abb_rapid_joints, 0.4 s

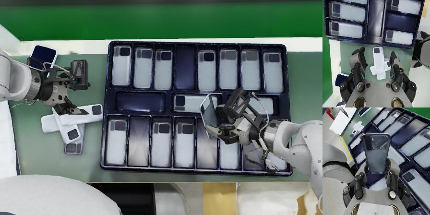R joints 7 13 -39 -106 -26 -48 0, 266 -313 139, 32 78 -53, 76 -55 -35, 52. L joints 17 -44 1 -108 24 -22 -40, 325 35 131, -3 -58 -81, -99 -10 10, 65. Camera 151 -196 900, 19 3 -98, 0 -100 -3
T_ROB_R: MoveAbsJ [7.0,12.8,-38.9,-105.8,-26.2,-47.6,0.1], vmax, fine, tool0;
T_ROB_R: g_MoveTo 51.9;
T_ROB_L: MoveAbsJ [17.2,-43.8,1.2,-107.6,23.9,-21.8,-40.5], vmax, fine, tool0;
T_ROB_L: g_MoveTo 65.1;

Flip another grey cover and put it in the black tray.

T_ROB_R: MoveAbsJ [2.6,21.2,-31.9,-110.1,-16.9,-42.3,17.7], vmax, fine, tool0;
T_ROB_R: g_MoveTo 40.8;
T_ROB_L: MoveAbsJ [13.5,-51.6,3.7,-106.2,20.2,-13.9,-55.9], vmax, fine, tool0;
T_ROB_L: g_MoveTo 65.9;
